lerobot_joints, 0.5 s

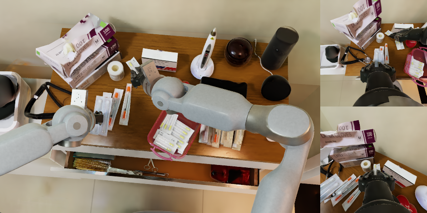R joints -153 -73 99 87 119 -19 32, 628 104 69, 57 40 -71, 56 -83 -2, 15. L joints 120 29 -77 -123 -156 26 -58, 446 221 110, 38 -2 -93, -7 -100 0, 16. Camera 86 -5 1305, 31 1 -95, 3 -100 0
{"right_j1.pos": -153.4, "right_j2.pos": -73.1, "right_j3.pos": 98.6, "right_j4.pos": 86.5, "right_j5.pos": 118.6, "right_j6.pos": -19.4, "right_j7.pos": 31.7, "right_grip.pos": 15, "left_j1.pos": 119.9, "left_j2.pos": 28.7, "left_j3.pos": -76.8, "left_j4.pos": -123.1, "left_j5.pos": -155.6, "left_j6.pos": 26.2, "left_j7.pos": -58.0, "left_grip.pos": 16}

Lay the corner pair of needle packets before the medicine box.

{"right_j1.pos": -153.9, "right_j2.pos": -74.2, "right_j3.pos": 98.0, "right_j4.pos": 84.5, "right_j5.pos": 117.6, "right_j6.pos": -20.3, "right_j7.pos": 30.7, "right_grip.pos": 0, "left_j1.pos": 119.9, "left_j2.pos": 28.7, "left_j3.pos": -76.8, "left_j4.pos": -123.1, "left_j5.pos": -155.6, "left_j6.pos": 26.2, "left_j7.pos": -58.0, "left_grip.pos": 0}
